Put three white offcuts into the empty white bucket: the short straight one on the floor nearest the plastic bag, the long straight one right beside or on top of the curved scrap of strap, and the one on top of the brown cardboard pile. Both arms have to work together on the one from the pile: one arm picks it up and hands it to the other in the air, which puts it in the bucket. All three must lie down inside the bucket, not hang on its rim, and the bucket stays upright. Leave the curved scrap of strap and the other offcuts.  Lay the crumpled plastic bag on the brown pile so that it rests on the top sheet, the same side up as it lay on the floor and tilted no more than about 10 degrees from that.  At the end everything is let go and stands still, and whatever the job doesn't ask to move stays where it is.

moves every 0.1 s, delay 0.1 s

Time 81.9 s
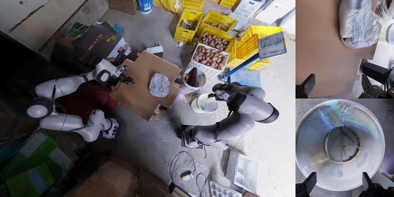C575 R688785328495600492400495508088e638632275 L450717350552584486581446479088e333632277

hold
hold
hold
hold
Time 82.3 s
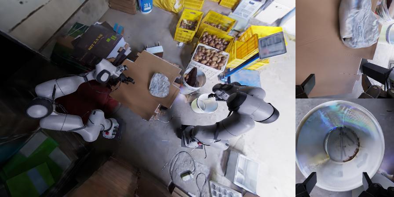C575 R688785328495600492400495508088e638632275 L450717350552584486581446479088e333632277

hold
hold
hold
hold
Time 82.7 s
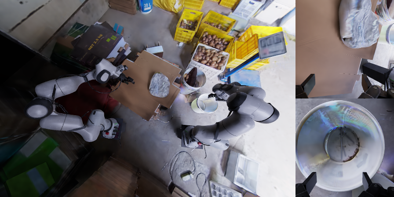C575 R688785328495600492400495508088e638632275 L450717350552584486581446479088e333632277

hold
hold
hold
hold
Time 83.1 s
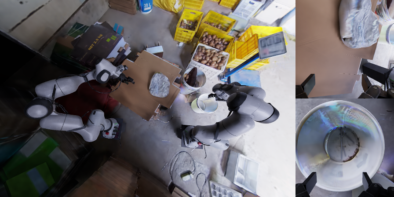C575 R688785328495600492400495508088e638632275 L450717350552584486581446479088e333632277

hold
hold
hold
